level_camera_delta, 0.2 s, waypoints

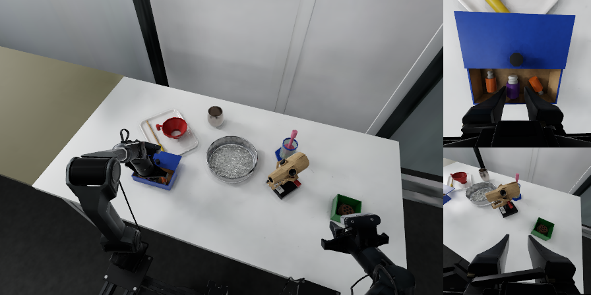R 326 718 241, -7 65 76, 100 0 9, 34. L -276 892 494, 3 99 10, 95 1 -30, 35. Camera 928, 0 82 58, 100 1 0

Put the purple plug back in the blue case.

R500500500500500500500 L501469500500500500499
